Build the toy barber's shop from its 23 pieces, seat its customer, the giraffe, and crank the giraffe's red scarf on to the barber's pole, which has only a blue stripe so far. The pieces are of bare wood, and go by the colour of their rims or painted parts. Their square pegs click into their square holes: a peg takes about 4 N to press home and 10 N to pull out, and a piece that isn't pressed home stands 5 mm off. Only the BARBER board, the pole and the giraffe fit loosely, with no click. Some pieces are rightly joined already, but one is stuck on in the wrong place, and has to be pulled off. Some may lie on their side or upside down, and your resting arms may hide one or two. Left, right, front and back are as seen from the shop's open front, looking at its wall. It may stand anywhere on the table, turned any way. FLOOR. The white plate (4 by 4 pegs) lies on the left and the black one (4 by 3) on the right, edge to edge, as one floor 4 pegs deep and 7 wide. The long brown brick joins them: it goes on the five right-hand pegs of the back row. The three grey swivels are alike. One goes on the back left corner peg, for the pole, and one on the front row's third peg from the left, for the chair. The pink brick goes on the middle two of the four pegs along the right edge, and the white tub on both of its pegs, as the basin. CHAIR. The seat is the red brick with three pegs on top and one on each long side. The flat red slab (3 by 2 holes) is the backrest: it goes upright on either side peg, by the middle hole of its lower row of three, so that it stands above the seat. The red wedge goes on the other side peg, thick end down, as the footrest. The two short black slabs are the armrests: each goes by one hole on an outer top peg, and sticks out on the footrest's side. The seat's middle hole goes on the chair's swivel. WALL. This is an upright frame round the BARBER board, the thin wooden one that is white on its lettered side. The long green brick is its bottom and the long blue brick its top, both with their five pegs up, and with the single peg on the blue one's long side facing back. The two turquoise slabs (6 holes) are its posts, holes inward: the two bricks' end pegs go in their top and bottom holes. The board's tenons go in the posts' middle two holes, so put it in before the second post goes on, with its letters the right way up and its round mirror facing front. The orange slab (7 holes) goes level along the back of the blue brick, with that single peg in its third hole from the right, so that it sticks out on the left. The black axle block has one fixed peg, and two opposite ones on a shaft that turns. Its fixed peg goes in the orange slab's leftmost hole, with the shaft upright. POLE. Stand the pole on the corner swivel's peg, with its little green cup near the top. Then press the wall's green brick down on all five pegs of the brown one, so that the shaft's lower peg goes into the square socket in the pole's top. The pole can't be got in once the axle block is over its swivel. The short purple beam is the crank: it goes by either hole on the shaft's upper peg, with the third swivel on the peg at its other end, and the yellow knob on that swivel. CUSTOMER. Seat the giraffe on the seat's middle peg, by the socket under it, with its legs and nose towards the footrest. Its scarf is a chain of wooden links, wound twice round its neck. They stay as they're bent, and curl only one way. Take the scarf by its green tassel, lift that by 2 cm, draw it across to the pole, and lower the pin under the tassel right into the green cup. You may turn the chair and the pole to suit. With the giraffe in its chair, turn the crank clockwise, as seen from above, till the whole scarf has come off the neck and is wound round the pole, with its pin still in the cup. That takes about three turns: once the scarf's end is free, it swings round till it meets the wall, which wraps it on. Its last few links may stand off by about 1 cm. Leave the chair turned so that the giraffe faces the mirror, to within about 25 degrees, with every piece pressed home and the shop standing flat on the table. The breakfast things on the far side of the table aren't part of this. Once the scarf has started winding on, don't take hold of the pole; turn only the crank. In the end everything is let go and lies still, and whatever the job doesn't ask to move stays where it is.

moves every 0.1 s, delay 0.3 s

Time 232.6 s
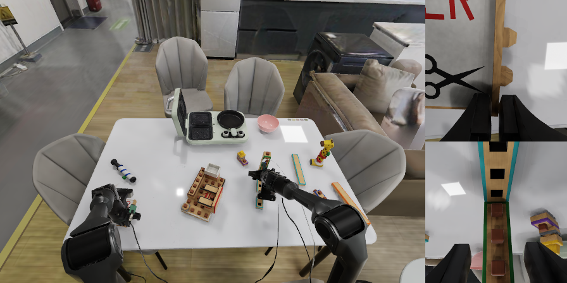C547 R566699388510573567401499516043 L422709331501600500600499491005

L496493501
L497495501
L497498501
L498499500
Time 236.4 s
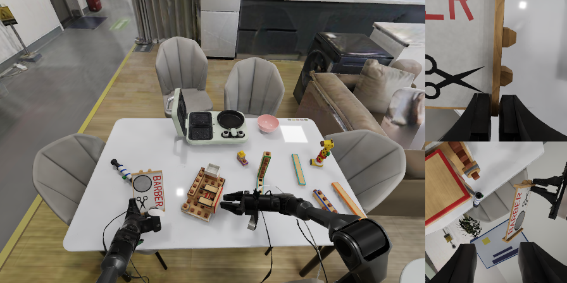C547 R515681343407531518467446423033 L438694335483572567504569428006

R493488505496501510500 L540502520508526504496
R493488505496502510500 L541502518508526503496
R495488505497502509500 L543501516508526502496
R496490504498502507500 L543501513507525501496
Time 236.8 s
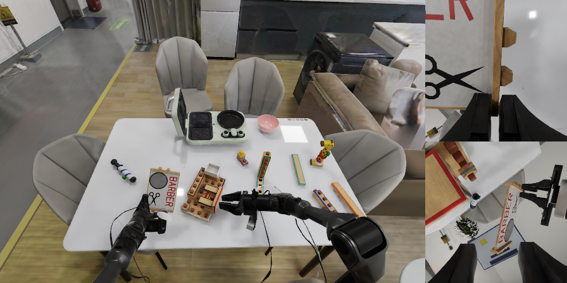C547 R515681343406530517468445423033 L445694340493568573482571432006

R498494503499501504500 L535501510506520500496
R499497502 L532501507505517498496
L531501505504515497496
L530501504504514497496
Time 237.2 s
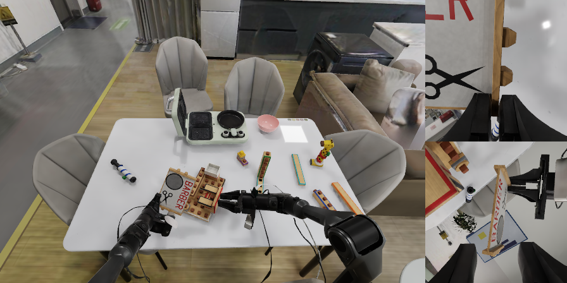C547 R513679344405524518471441425033 L456694344508563577459573444006

L528501504504513497496
L523501504503510496496
L521500504502508495496
L521500503502508495496
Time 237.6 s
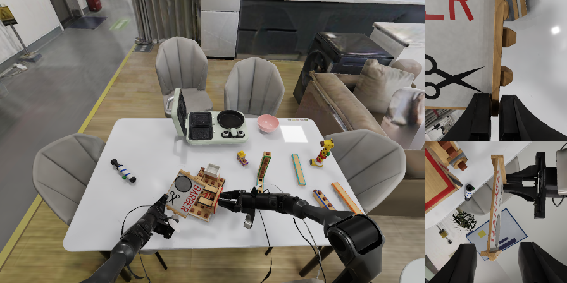C547 R513678344404523518471440425033 L461695345516562577451572452006

L522500503502509495496
L523499503503509494496
L522499503503508494496
L519499503502506494496
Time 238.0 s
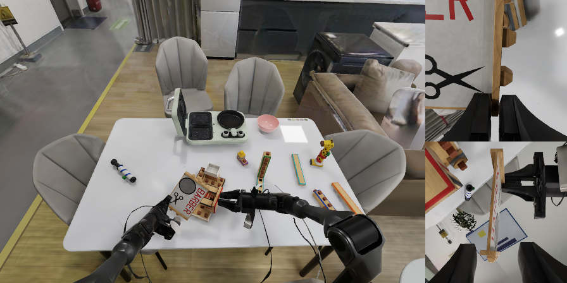C547 R513678344404523518471440425033 L463695345520562576446572456006

L516499502501505494496
L514499502501503493496
L514499503501503493496
L513499503501502493496
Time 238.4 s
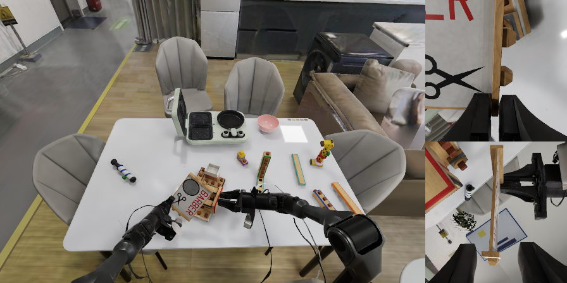C547 R513678344404523518471440425033 L465695345523561576444572459006

L513499503501502493496
L511498502501502494496
L507497502501501496496
L504498501
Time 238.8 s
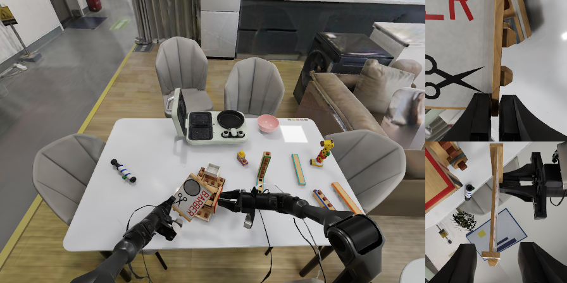C547 R513678344404523518471440425033 L467695345525561576444573460006

L502499501
hold
hold
hold
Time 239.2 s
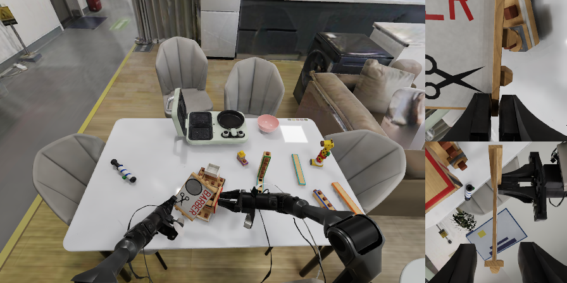C547 R513678344404523518471440425033 L469695346528559576447575461006

hold
R496501501
R493503502500499501500
R488504504
R484505506500499501500
R482503505
R483503505
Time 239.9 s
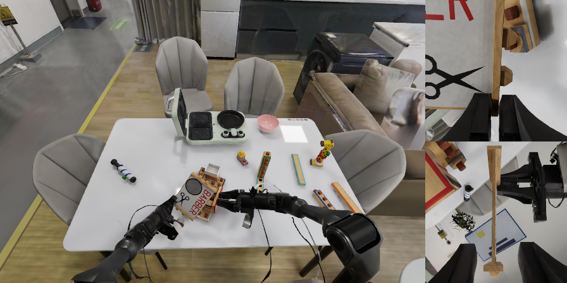C547 R511679344404523517472440425033 L469695346528559576447575461006

R488503505
R490502505
R491502504
R491501504
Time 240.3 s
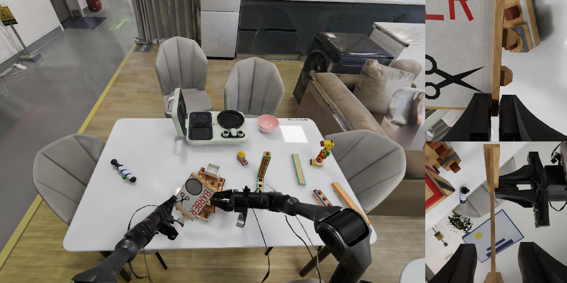C547 R506680345404522515474439425033 L469695346528559576447575461006

R492501503
R493500504
R493500504
R494499503
